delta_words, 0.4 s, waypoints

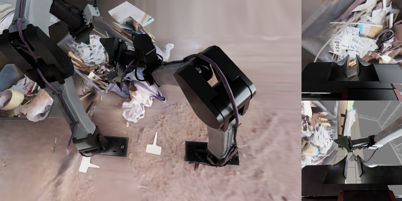R -200 390 349, -97 -2 23, -2 -98 -17, 30. L -331 473 457, 26 95 20, 37 9 -92, 22. Camera 573, -5 95 29, 100 5 0

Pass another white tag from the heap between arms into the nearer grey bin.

R down 1 cw 1 open 1 L right 13 down 2 away 25 tipaway 5 cw 7 tipright 1 open 1
